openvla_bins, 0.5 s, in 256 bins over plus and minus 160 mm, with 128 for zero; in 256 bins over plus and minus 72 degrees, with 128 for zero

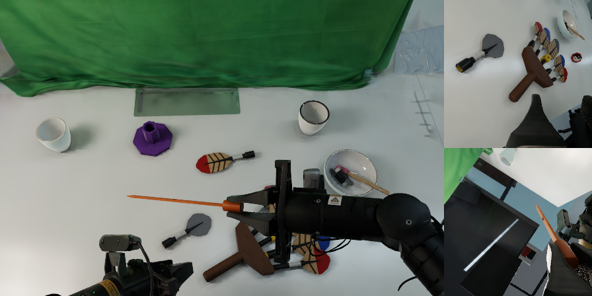R 23 87 547, -91 -2 41, 0 100 4, 15. L -82 215 656, 64 -8 76, 75 -14 -65, 45. Camera 824, 2 -51 -86

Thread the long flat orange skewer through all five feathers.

128 128 128 128 128 128 0 151 153 183 175 123 184 117
